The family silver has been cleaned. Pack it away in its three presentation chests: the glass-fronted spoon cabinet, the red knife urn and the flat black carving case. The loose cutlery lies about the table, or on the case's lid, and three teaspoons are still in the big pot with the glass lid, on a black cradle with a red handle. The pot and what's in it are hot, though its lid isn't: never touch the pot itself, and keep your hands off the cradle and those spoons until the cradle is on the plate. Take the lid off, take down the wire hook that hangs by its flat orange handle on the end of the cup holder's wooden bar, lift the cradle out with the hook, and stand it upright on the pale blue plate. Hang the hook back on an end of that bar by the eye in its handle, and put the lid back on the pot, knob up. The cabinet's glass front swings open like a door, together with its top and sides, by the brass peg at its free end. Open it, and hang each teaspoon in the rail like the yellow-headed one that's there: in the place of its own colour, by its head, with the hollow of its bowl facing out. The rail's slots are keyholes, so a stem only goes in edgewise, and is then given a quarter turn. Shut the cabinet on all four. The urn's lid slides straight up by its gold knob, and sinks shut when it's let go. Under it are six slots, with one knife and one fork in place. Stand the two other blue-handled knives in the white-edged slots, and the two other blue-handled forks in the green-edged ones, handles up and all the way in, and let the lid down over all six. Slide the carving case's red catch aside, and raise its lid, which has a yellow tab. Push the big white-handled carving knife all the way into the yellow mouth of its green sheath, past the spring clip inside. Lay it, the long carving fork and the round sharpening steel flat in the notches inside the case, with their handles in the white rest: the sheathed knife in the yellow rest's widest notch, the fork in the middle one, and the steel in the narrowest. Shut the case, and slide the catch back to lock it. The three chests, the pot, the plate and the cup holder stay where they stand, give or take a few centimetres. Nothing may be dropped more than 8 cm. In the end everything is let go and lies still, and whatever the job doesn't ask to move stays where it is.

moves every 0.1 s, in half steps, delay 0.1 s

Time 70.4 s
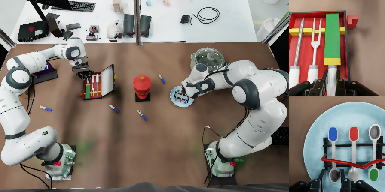C563 R587795402500600500406500535031e614640332 L386794431505588453401500489018e334685365

hold
hold
R501500502500500500469 L500500500500500500514
R500500500500500500469 L500500500500500500510
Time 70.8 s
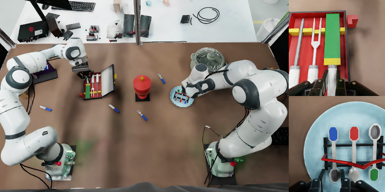C563 R587795402500600500406500535029e614640332 L386794431505588453401500489018e334685365

R500500500500500500471 L500500500500500500510
R500500500500500500478
R498492501500500500479 L501480502
R496484501500500500479 L500464500
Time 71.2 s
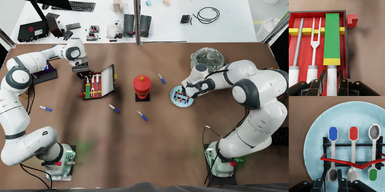C563 R587795402500600500406500535022e614640331 L386793431505588453401500489028e334683365

R496476514 L503442497500498503500
R494476525 L506434498501494504500
R502486547 L525432496506476513500
R508494561 L539434494511462520500
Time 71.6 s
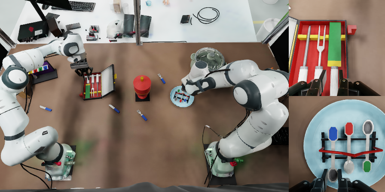C563 R587790407501600500406500535022e614640331 L387780432504589455402495480028e336676362

R519500572 L559440491515452521500
R523496574 L568444492517444525500
R516462561498502504490 L573452492518442522500
R505432547498506507490 L576456492518442522500
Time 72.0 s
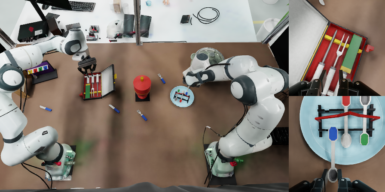C563 R591788422500600500407500536022e615642335 L401768430504595468420484442028e341663356

R471408521497520515490 L576462492518440519500
R447406504498532522490 L577466494517440517500
R420414487496538527490 L583472495518440513500
R411418479493540529490 L587474497518440513500
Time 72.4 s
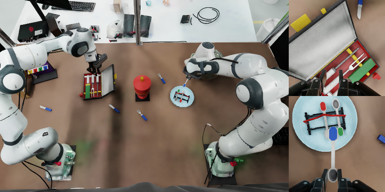C563 R582768425486599500418488555022e617638328 L419760429502598483457485411028e350654350

R403422473490540529490 L592480493519440511500
R404426470490540529490 L596484495518442509500
R400430465489538527490 L590494497515452506500
R397432462487536526490 L581498502514462504500
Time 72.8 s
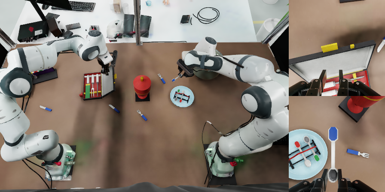C563 R561752419466594500442479579022e617634319 L439757428500600496499496400028e360651347

R397432462484534525490 L556502506508476501500
R399432464484534525490 L539506504504486499500
R396434463484532525490 L515506506500494500500
R395434462483530524490 L507502505
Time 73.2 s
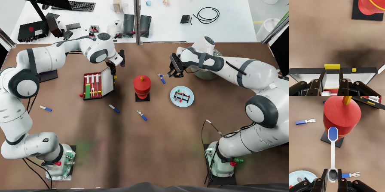C563 R538738411449586500468481593022e616632311 L447758428500600500512500401028e366652348

R395434462482528522490
R394432465482526522490
R394430465484522521490
R396430466484522518490
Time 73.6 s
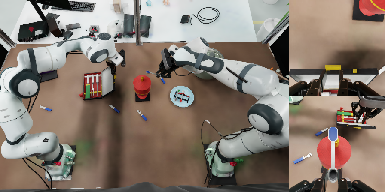C563 R516723402436577499489491599022e614631307 L447757428500600500512500401028e366652349

R411436472486518514490
R421442476490512510490
R449460487495508507490
R464472493497504505490
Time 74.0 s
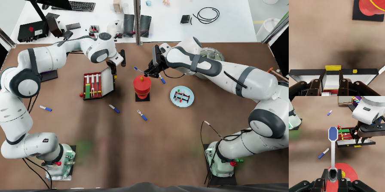C563 R499711396430571500499499600022e613631305 L448757428500600500511500401028e366652349

R486492498
R494498502
hold
hold
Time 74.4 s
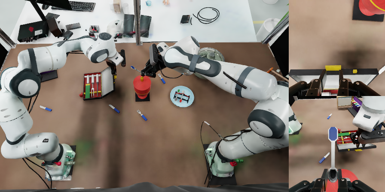C563 R497710396429571500499500600022e612631305 L448757428500600500511500401028e366652349

hold
L500500500500500500531
L500498500500500500531
L500512500500500500528
L500528500502500499519
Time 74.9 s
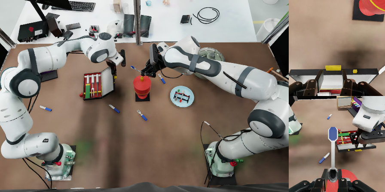C563 R497710396429571500499500600022e612631305 L448758428500600500511500401048e366653349

L501546502502500499510
L503550503
L504542502
L504534502
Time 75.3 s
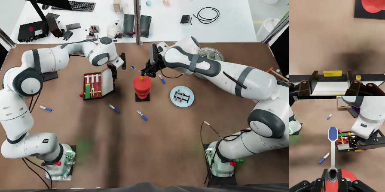C563 R497710396429570500500500600022e612631305 L448768428500600500511500401059e367656352

L501516502
L501504502
hold
hold
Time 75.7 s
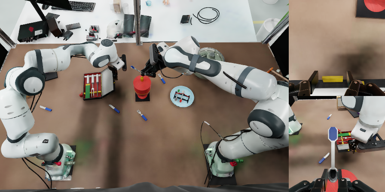C563 R497710396429570500500500600022e612631305 L448770429500600500511500401059e367657353

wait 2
L499498498500498500460
L499498498500498500460
L499500498500500500460
L500500500500500500460
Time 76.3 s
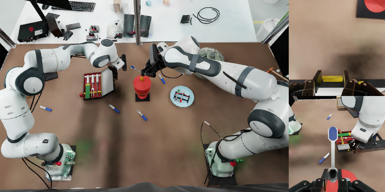C563 R497710396429570500500500600022e612631305 L448770429500600500512500401041e367656353

L489488499500500500460
L479474499500500500460
L458454495500500500460
L444444494
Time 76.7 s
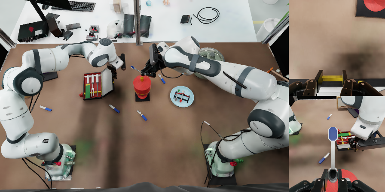C563 R497710396429570500500500600022e612631305 L444765429500600501512501401041e365653350

L437446492
L437452492
L434462492
L430466490
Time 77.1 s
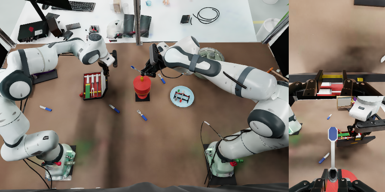C563 R497710396429570500500500600022e612631305 L431756427500600500512500401041e360645341

L427474489
L426482491
L426490491
L424496492
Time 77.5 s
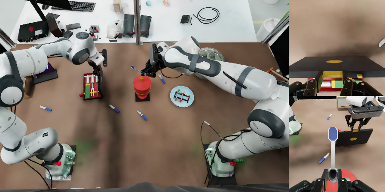C563 R497710396429570500500500600022e612631305 L415752425500600500512500401041e357639332

L426506491
L424514492
L427522492
L430530492
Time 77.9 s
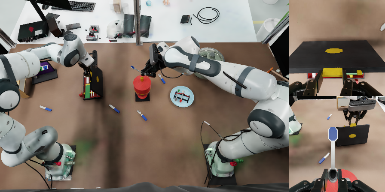C563 R497710396429570500500500600022e612631305 L399755424500600500512500401041e356636326

L435538493
L438544493
L445552496
L449556495
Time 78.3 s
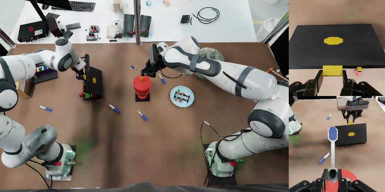C563 R497710396429570500500500600022e612631305 L386763422500600501512501401041e353636325

L456564497
L462566497
L472572497
L479574499
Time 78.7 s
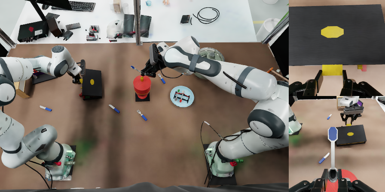C563 R497710396429570500500500600022e612631305 L376777421500600500512500401040e347640331

L490564500
L497552503
L503532503
L503524503
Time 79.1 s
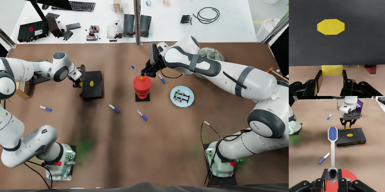C563 R497710396429570500500500600022e612631305 L374788421500600500512500401041e343644337

L505514503
L505508503
L505502503
L505500503
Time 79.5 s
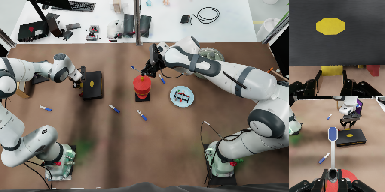C563 R497710396429570500500500600022e612631305 L374789421500600500512500401040e342645338

L505500503
L505500503
hold
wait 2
L501500502500498500514
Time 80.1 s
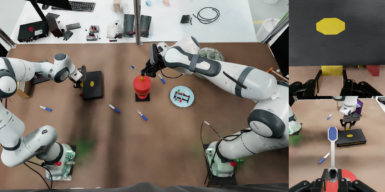C563 R497710396429570500500500600022e612631305 L374789421500600500512500401040e342646338

L501500502500498500511
L501500502500498500511
hold
L495486497
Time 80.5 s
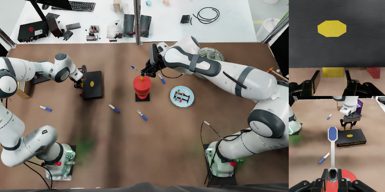C563 R497710396429570500500500600022e612631305 L375789421500600500513500401051e343645338

L498470494
L501468463
L503478433
L506494403
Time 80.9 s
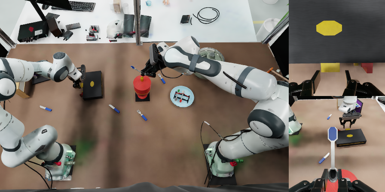C563 R497710396429570500500500600022e612631305 L375785415500600500512500401051e346641331

L505496395
L506496393
L505494398
L504510425
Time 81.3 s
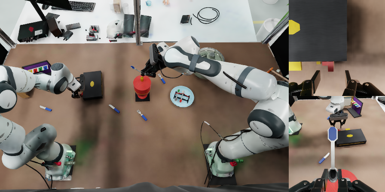C563 R497710396429570500500500600022e612631305 L377784394500600500512500401051e355634320

L501526448
L502542486
L495546507
L495528522
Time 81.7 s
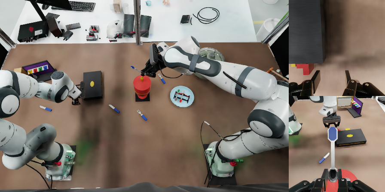C563 R497710396429570500500500600022e612631305 L377791388500600500512500401051e356634319

L497508525
L496492524
L496496521
L494500512
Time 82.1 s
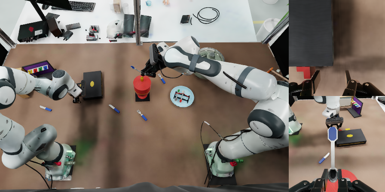C563 R497710396429570500500500600022e612631305 L376792393500600501512501401051e350636325

L498502504
L501490494
L502480486
L499454493
